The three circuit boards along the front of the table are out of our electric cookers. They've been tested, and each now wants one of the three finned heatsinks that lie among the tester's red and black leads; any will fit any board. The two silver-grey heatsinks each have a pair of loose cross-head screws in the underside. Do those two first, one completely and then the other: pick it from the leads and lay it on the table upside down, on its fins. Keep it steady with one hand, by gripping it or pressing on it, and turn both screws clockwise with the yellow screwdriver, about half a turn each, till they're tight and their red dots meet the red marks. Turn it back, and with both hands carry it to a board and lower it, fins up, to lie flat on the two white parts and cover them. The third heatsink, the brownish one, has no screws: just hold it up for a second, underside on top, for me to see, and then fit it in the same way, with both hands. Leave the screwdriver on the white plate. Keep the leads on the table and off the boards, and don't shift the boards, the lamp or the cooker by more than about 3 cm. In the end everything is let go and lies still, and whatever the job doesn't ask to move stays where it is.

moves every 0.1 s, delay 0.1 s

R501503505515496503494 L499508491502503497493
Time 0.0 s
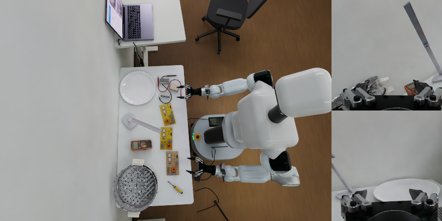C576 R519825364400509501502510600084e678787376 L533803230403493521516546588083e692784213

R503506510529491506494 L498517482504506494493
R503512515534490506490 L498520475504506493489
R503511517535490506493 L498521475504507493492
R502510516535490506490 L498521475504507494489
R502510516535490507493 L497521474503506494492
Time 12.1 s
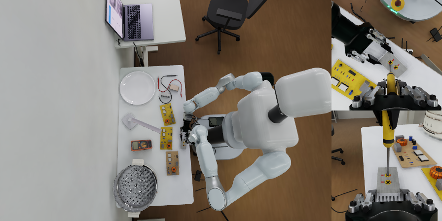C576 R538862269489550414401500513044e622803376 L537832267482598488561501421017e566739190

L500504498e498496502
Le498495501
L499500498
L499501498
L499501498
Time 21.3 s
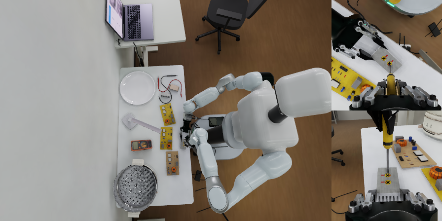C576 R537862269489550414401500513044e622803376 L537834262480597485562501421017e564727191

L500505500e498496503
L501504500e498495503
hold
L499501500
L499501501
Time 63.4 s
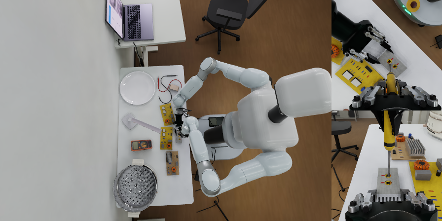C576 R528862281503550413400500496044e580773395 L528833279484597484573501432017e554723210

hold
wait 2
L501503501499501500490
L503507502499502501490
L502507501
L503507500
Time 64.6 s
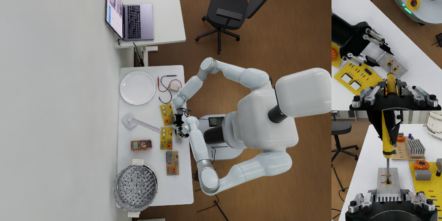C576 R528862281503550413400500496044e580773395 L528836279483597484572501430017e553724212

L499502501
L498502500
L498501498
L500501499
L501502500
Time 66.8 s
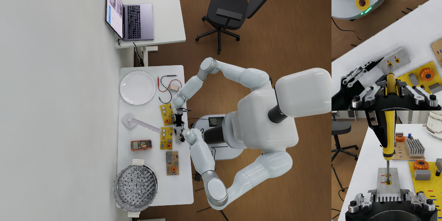C576 R527862281503550413400500496044e580773395 L527837280481597513443500418017e559712200

L501500499500530499490
L501501499500530499490
L501501499500530499490e497476513
L501500500500530499490e495470522
L501500499500531500490
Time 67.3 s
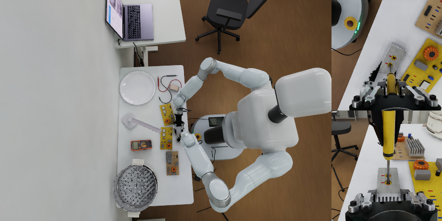C576 R527862281503550413400500496044e580773395 L526837280492597522407500464017e559706202

L501501499500531500490
L501501500500531499490
L501500500500531499490
L501501500500530500490
L501501500500530500490
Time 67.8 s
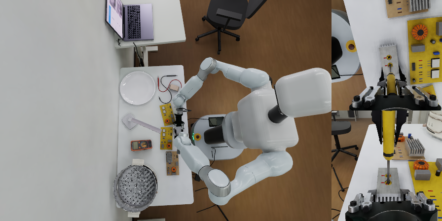C576 R527862281503550413400500496044e580773395 L526837281505597523403500522017e557699211

L501501500500531499490e495506509
L501501500499531499490e495511505
L501501500500530499490
L502501500500531499490
L502501500500531499490
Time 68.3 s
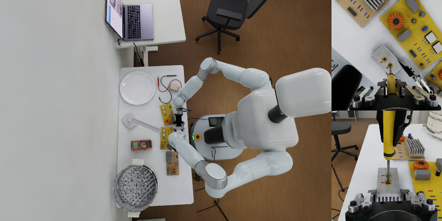C576 R527862281503550413400500496044e580773395 L527837281517597516432500574017e554701217

L502501500499511500490e499512494
L502501500499491500490e502514480
L502496500501492499490
L502492500
L502491499500490500490
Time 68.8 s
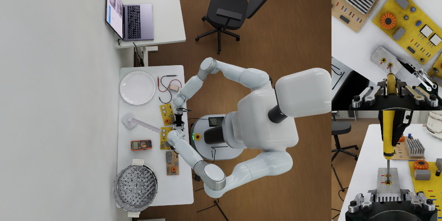C576 R527862281503550413400500496044e580773395 L527836281518597514436501577017e554704215

L500492501500480500490
L500495500501470500490e509508470
L499497501501462501490e511514464
L503499501501460500490
L504498502501461500490
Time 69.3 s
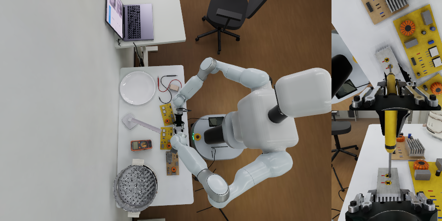C576 R527862281503550413400500496044e580773395 L526835279506598521404500527017e559707202

L503498501501461500490
L504499501501461500490
L504498502501461500490e507511486
L504498502502461499490e503500496
L500498496499459500490
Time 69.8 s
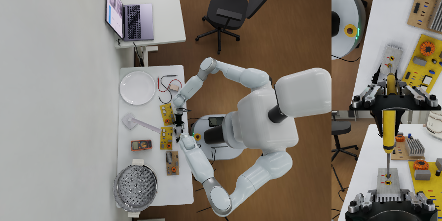C576 R527862281503550413400500496044e580773395 L526834278490597522411501455017e563716192

L502500495499457500490
L504499499500457500490
L504499498500458500490e494503509
L502499500500460500490e493504511
L500499497500461500490
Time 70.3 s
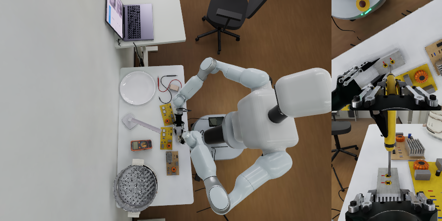C576 R527862281503550413400500496044e580773395 L527834275478597507470500405017e562721193

L501499500501461500490
L501498500500461500490
L500498501500461500490
L499499500500460500490e494518514
L499499500501460500490
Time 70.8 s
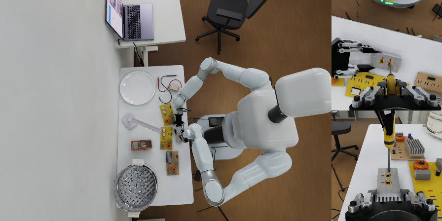C576 R527862281503550413400500496044e580773395 L528834274478597491537500407017e559727199

L499499500501460500490
L499499500500478500490
L499499502500495500490
hold
hold
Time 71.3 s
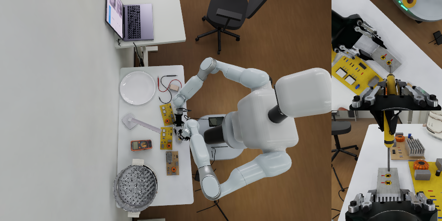C576 R527862281503550413400500496044e580773395 L528834274483597483572500430017e557732203

hold
L501500502
L502502503501499500490
L502503502
L501504501e498492502
L500504501e497490503
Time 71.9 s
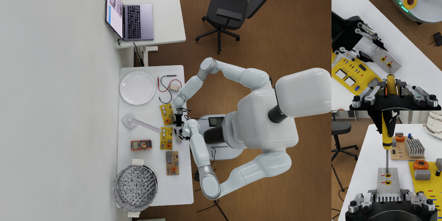C576 R527862281503550413400500496044e580773395 L529835275484597484572500431017e557733204

L498503498
L498503499
L499502499
L500502500
L499501501e498492504
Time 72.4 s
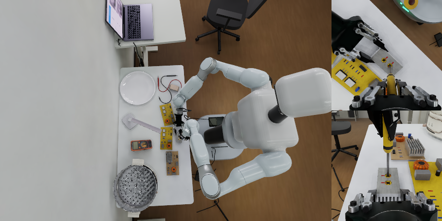C576 R527862281503550413400500496044e580773395 L528837275484597484572501431017e556731205

L498501500e497490503
L497499498
L499501499
L500502500
hold
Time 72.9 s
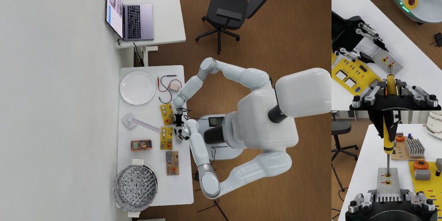C576 R527862281503550413400500496044e580773395 L528837275484597484572500431017e556728205

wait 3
L500501500500514500490
L501500500500528500490
L501500499501532501490
L501500499501532500490
L500500499500531500490
L500500499500531501490
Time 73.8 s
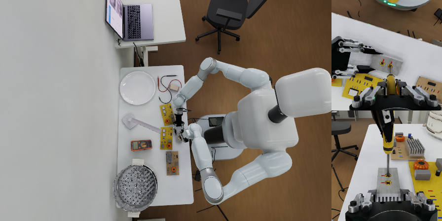C576 R527862281503550413400500496044e580773395 L528837274478597495524500403017e558723200

L500500499500531501490
L500500499500531500490e508493485
L499500499501531500490e509496485
L499500499501531500490
L500500499500531500490
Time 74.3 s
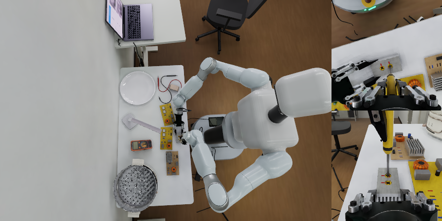C576 R527862281503550413400500497044e580773395 L528837274478597509464500407017e561718194

L500500499500530500490
L499500499500530499490
L499500499500530499490
L499500499501530500490
L499500499501530500490e496474513
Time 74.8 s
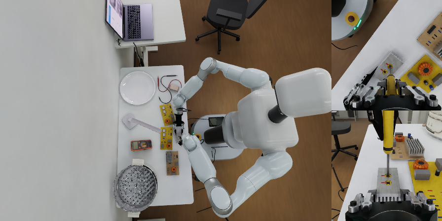C576 R527862281503550413400500497044e580773395 L527837274487597519418500443017e563712193

L499500499500530500490e492466523
L499500499499531500490
L499500499500530500490
L499500499500530500490
L499500499500531500490e493487523
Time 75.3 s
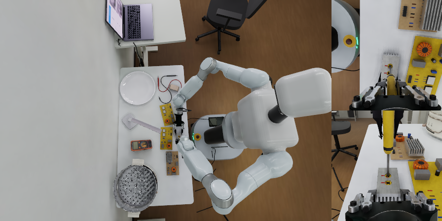C576 R527862281503550413400500497044e580773395 L526837274498597523400500492017e560702201

L499500499499531500490
L499500500499531500490
L499500500500531499490
L499500500500531499490e495507509
L499500500500530500490e495510506
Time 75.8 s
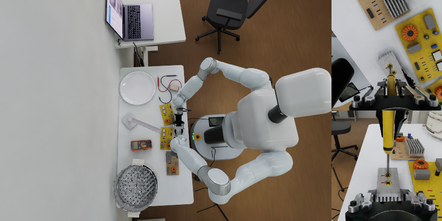C576 R527862281503550413400500496044e580773395 L526837275513597519417500556017e556698212

L499500501500530500490
L499500501499531500490
L500500500500511500490e498507500
L500500500500491500490e502508485
L500495500500491500490
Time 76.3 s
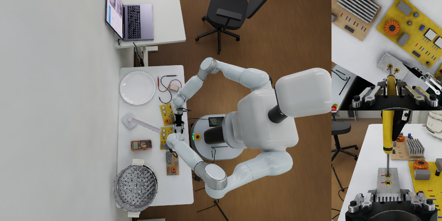C576 R527862281503550413400500496044e580773395 L526837275518597514437500577017e555701215

L501490500
L500486500
L499485501
L499490502e503499492
L499495502e502503493
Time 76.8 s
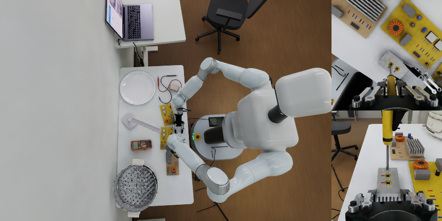C576 R527862281503550413400500496044e580773395 L526833275518597514435501576017e556699212

L501499502
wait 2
L500499501
L499499501
hold
L501495476
L502491451
L501491446501497498490
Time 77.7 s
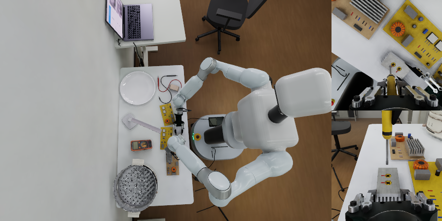C576 R527862281503550413400500496044e580773395 L526830265517597515435500576017e559699205

L503492458503494497490
L499495473505489496490
L498497485507485494490
R500491503 L496499492508483493490
R500482506 L495499493509482493490
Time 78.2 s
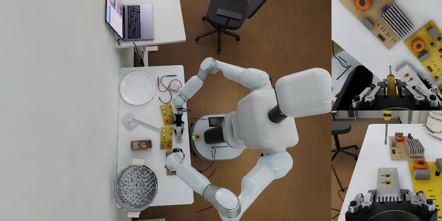C576 R528862282503551414400500496044e581772396 L526827253521593529420500560017e567700190

R498475509 L494498495509482493490
R495469507498499503490 L494499495509482493490
R494468511498497507490 L494499495509482494490
R494469516498495511490 L495499494508481493490
R493471520497494514490 L495499495508481493490
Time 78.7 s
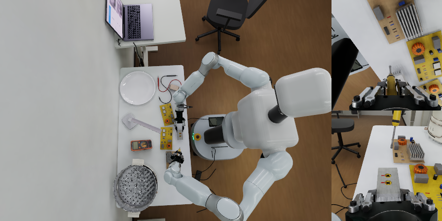C576 R529853289504552415401493492044e583766403 L523826251519584551405503530017e573707181

R493472520497493515490 L494499495509482493490
R493472516498493518490 L494499495509482493490
R493471511497494520490 L495499495509482493490
R495470504497494523490e516492515 L495499496509482493490
R496472500497493526490 L495500495508482493490
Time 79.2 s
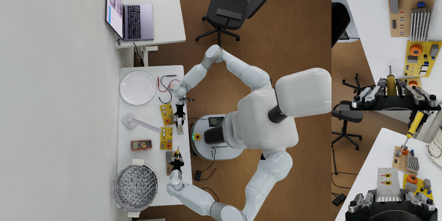C576 R526844298497552415410461479044e588760411 L521825249509571570401514498017e579713173

R500471494496493527490 L497501497508482493490
R501473494497493528490 L499502499509482492490
R502472493496492528490 L502503501509482491490
R502473493496493527490 L502504501508482492490e519515486
R502476494497493527490 L505505503508483492490e520515486
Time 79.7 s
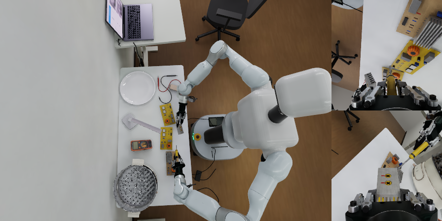C576 R525834296483545412445422471044e595758416 L519826248492560580410530468017e588719167

R503478494497492527490 L506505505508483491490
R501482496498491526490 L506505506508483491490
R501485496499491526490 L506505506508483491490
R499487497499491527490 L506506505508483491490
R501490497499490526490 L506505505508483491490
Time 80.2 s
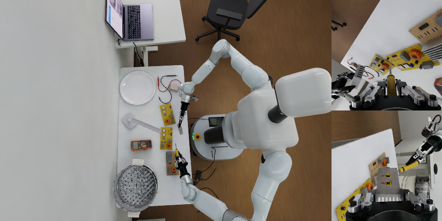C576 R525827295478534409496406466044e599758418 L521829249474551582431549447017e597725161

R499493499500490525490 L506505505508483491490
R498493498500490526490 L507505506509483491490
R499493496499490526490 L506505506508483490490e516511494
R499494496499490525490 L506505505507484489490e515510495
R498494496499490526490 L503502506507487488490
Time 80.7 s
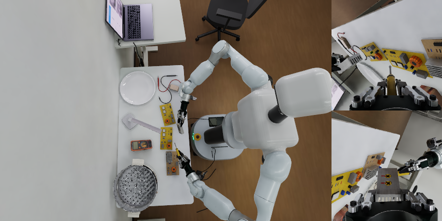C576 R525826296480526406543416468044e599759417 L522832250457546578458566438017e603729158

R497493496498490526490e496511493 L503502505507488486490
R497494496498490525490e495513491 L500501503506490485490
R495494496497490525490 L501501503506492483490
R495495495497489525490 L497500502505493482490
R494494495497490526490 L496499502505494482490
